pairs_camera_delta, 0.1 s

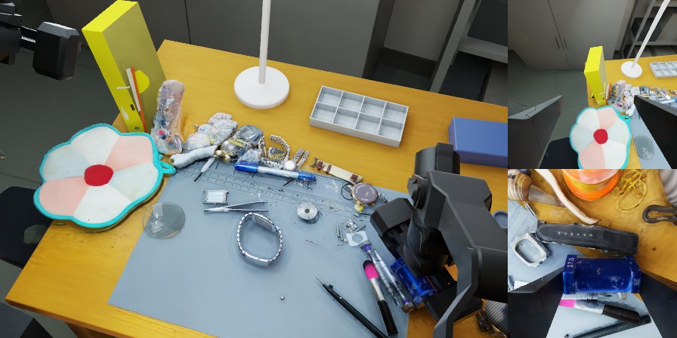R 242 164 787, 13 54 83, 41 74 -54, 67. L -283 -177 716, 30 -20 93, 92 31 -23, 86. Camera 759, 0 -58 -81

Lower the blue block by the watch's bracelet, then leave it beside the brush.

R: grip=-41 | L: position x=+0 y=+0 z=+0 rotation rx=+0.1 ry=+0.0 rz=+0.0
